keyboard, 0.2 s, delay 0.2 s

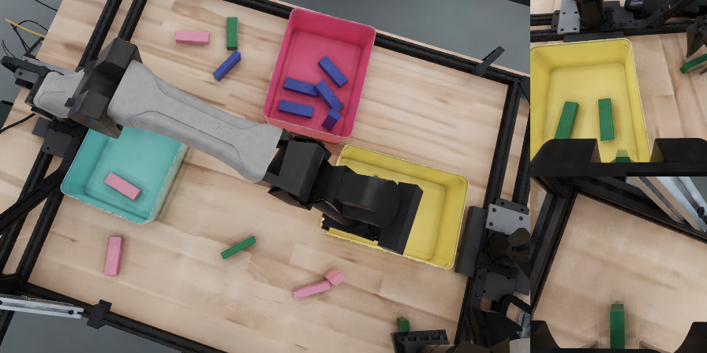R 272 690 -192, 2 96 -29, -100 0 -5, 44. L 162 616 27, 63 73 -26, -38 -1 -93, 12. Camera 710, 0 99 17, 100 0 0

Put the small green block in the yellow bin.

R> a1 f1 x1 L> f2 x12
